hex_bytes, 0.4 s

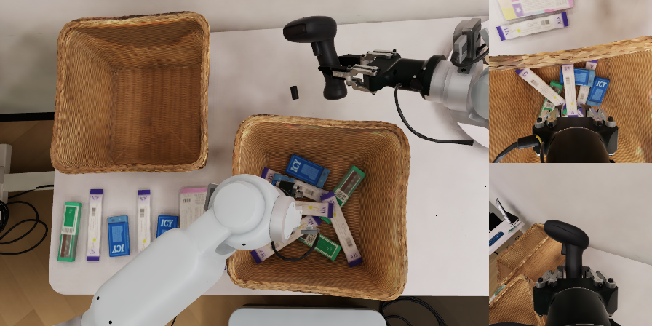R 78 721 285, -81 48 34, 58 52 63, 35. L 20 810 35, 26 96 6, 17 -10 98, 39. Camera 905, -10 98 15, 99 10 0

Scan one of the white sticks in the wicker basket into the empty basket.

83F70E96C92E860731FFF8307FF91A8037F1720922
